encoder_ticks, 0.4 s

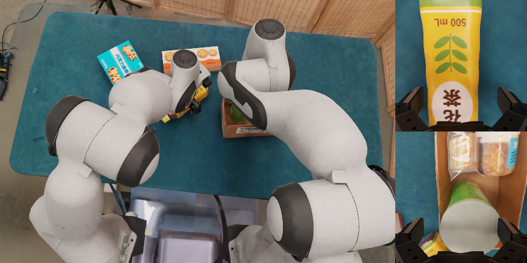R joints 61 -5 -52 -135 -6 133 50, 490 -180 217, 1 0 -100, -99 -13 -1, 85. L joints -37 25 12 -129 -7 152 -19, 493 31 45, 0 2 -100, -71 -70 -2, 85. Camera 19 -43 1194, 30 2 -95, 8 -100 1
2743,1993,1451,507,1981,3562,2620,85,1632,2330,2179,586,1964,3779,1830,85

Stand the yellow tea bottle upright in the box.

2743,1993,1451,507,1981,3562,2620,85,1652,2379,2160,609,1942,3807,1845,85
